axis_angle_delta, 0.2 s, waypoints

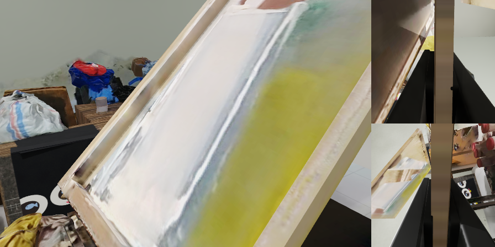R 415 -21 795, 48 88 -3, -19 7 -98, 6. L 483 688 834, 98 -6 -19, 19 -7 98, 6. Camera 940 1679 1394, -32 -88 -34, -94 34 0

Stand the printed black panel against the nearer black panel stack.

right position: -0.2 -0.7 -0.2; rotation: 0.06 0.52 -0.85 1.1; gripper: 0.0
left position: 1.2 -1.0 0.2; rotation: 0.13 0.72 -0.69 1.4; gripper: 0.0
